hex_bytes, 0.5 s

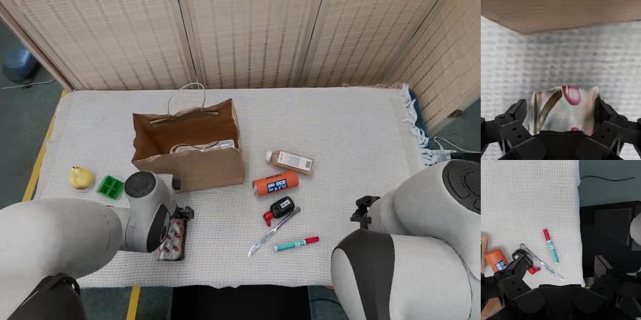R 241 591 94, 0 100 -1, -9 -1 -100, 85. L -226 894 215, 0 100 0, 100 0 3, 85. Camera 908, -1 90 43, 100 1 0

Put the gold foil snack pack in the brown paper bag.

8008008008008008000017F57FC7E98007EA8051C3
